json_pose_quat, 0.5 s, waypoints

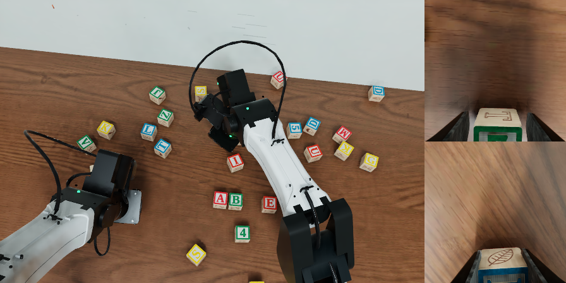R 560 5 26, 38 21 -90, 82 -52 23, 29. L 349 206 24, 35 1 -94, 3 -100 0, 46. Camera 134 9 777, 46 3 -89, 11 -99 3
{"right": {"position": [0.560, 0.005, 0.026], "rotation": [0.006, 0.843, 0.491, 0.221], "gripper": 0.029}, "left": {"position": [0.349, 0.206, 0.024], "rotation": [0.002, -0.984, -0.017, -0.175], "gripper": 0.046}}

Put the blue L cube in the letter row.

{"right": {"position": [0.560, 0.007, 0.059], "rotation": [0.006, 0.844, 0.492, 0.212], "gripper": 0.019}, "left": {"position": [0.349, 0.207, 0.079], "rotation": [-0.009, -0.972, -0.018, -0.234], "gripper": 0.047}}
